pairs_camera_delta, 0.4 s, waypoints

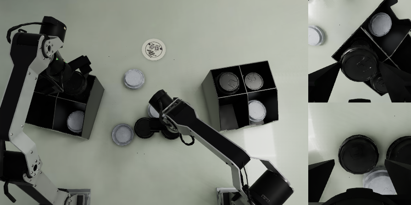R 65 90 804, -1 23 97, -100 -1 -1, 87. L -259 -64 708, 0 23 97, -85 51 -12, 80. Camera 856, 1 -23 -97

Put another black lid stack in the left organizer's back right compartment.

R: position x=+1 y=+7 z=+24 rotation rx=-0.4 ry=+0.2 rz=-0.2 grip=+1 | L: position x=+0 y=+12 z=+40 rotation rx=-0.6 ry=-0.1 rz=+0.0 grip=-11
